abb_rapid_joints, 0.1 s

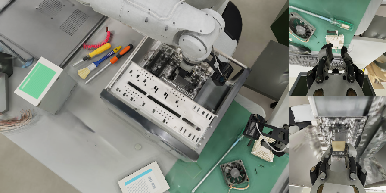R joints -17 -97 -11 -88 -23 15 82, 217 133 95, 0 5 -100, 100 -8 -1, 37. L joints 52 -5 -30 -99 66 -57 -26, 290 472 95, -2 -4 -100, -100 -5 2, 24. Camera 539 153 862, -22 -13 -97, -50 86 0
T_ROB_R: MoveAbsJ [-16.5,-97.0,-10.9,-88.3,-23.2,15.0,82.3], vmax, fine, tool0;
T_ROB_R: g_MoveTo 37.2;
T_ROB_L: MoveAbsJ [51.7,-5.3,-30.1,-99.2,66.4,-57.3,-25.7], vmax, fine, tool0;
T_ROB_L: g_MoveTo 24.4;

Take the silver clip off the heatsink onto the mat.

T_ROB_R: MoveAbsJ [-15.0,-98.9,-13.4,-86.1,-21.3,15.4,81.1], vmax, fine, tool0;
T_ROB_R: g_MoveTo 31.0;
T_ROB_L: MoveAbsJ [50.8,-5.7,-28.4,-97.9,70.2,-56.9,-23.1], vmax, fine, tool0;
T_ROB_L: g_MoveTo 24.2;
